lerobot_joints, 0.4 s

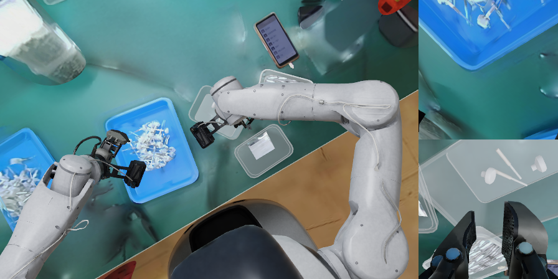R joints -3 -50 -16 -91 -30 -36 62, 402 -184 96, 0 0 -100, 99 11 0, 23. L joints -6 -49 30 -88 96 -35 9, 454 156 123, 16 -33 -93, -58 73 -36, 120. Camera 260 -40 1360, 8 -5 -100, -48 -88 0
{"right_j1.pos": -3.2, "right_j2.pos": -50.3, "right_j3.pos": -16.5, "right_j4.pos": -91.1, "right_j5.pos": -29.6, "right_j6.pos": -35.7, "right_j7.pos": 62.3, "right_grip.pos": 19, "left_j1.pos": -5.9, "left_j2.pos": -49.4, "left_j3.pos": 30.0, "left_j4.pos": -88.1, "left_j5.pos": 95.6, "left_j6.pos": -35.0, "left_j7.pos": 8.8, "left_grip.pos": 100}

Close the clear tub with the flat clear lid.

{"right_j1.pos": -3.3, "right_j2.pos": -44.4, "right_j3.pos": -17.6, "right_j4.pos": -100.2, "right_j5.pos": -30.8, "right_j6.pos": -31.8, "right_j7.pos": 63.7, "right_grip.pos": 52, "left_j1.pos": -5.9, "left_j2.pos": -49.4, "left_j3.pos": 30.0, "left_j4.pos": -88.1, "left_j5.pos": 95.6, "left_j6.pos": -35.0, "left_j7.pos": 8.8, "left_grip.pos": 100}
